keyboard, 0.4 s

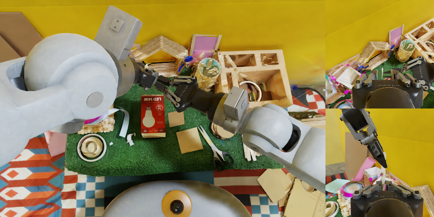R -28 561 221, -83 29 48, 50 0 87, 8. L -32 506 223, 23 88 42, 87 0 -49, 34. Camera 776, 0 97 25, 100 0 0

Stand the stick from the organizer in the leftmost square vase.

R> x8 L> a4 w3 e1 x34
